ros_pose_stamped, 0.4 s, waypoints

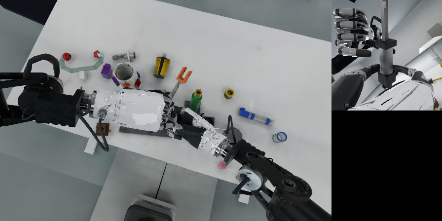R 361 50 230, -20 90 40, 65 42 -63, 21, tips -1 105 196, -2 160 204, -11 117 143, -31 122 144, -48 129 144. L 372 43 255, 42 -33 -85, -19 -94 27, 44, tips 26 96 198, 28 168 208, 31 119 145, 49 121 142, 66 128 140. Camera 241 -21 760, 25 12 -96, 36 -93 -2
right_pose: {position: {x: 0.3611, y: 0.0497, z: 0.2299}, orientation: {x: -0.478, y: -0.272, z: -0.245, w: 0.799}}
right_gripper: {position: 0.0213}
right_thumb: {thumb_x: -0.0005, thumb_y: 0.1051, thumb_z: 0.1961}
right_index: {index_x: -0.0016, index_y: 0.1596, index_z: 0.2040}
right_middle: {middle_x: -0.0110, middle_y: 0.1171, middle_z: 0.1432}
right_ring: {ring_x: -0.0305, ring_y: 0.1218, ring_z: 0.1442}
right_little: {little_x: -0.0480, little_y: 0.1294, little_z: 0.1444}
left_pose: {position: {x: 0.3717, y: 0.0435, z: 0.2552}, orientation: {x: 0.959, y: -0.063, z: 0.228, w: 0.156}}
left_gripper: {position: 0.0436}
left_thumb: {thumb_x: 0.0260, thumb_y: 0.0957, thumb_z: 0.1981}
left_index: {index_x: 0.0280, index_y: 0.1676, index_z: 0.2079}
left_middle: {middle_x: 0.0312, middle_y: 0.1190, middle_z: 0.1455}
left_ring: {ring_x: 0.0495, ring_y: 0.1212, ring_z: 0.1421}
left_little: {little_x: 0.0662, little_y: 0.1282, little_z: 0.1397}

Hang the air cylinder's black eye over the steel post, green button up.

right_pose: {position: {x: 0.3611, y: 0.0502, z: 0.2305}, orientation: {x: -0.476, y: -0.271, z: -0.245, w: 0.800}}
right_gripper: {position: 0.0000}
right_thumb: {thumb_x: -0.0005, thumb_y: 0.1050, thumb_z: 0.1961}
left_pose: {position: {x: 0.3558, y: 0.0512, z: 0.2916}, orientation: {x: 0.960, y: -0.060, z: 0.229, w: 0.151}}
left_gripper: {position: 0.0506}
left_ring: {ring_x: 0.0495, ring_y: 0.1212, ring_z: 0.1420}
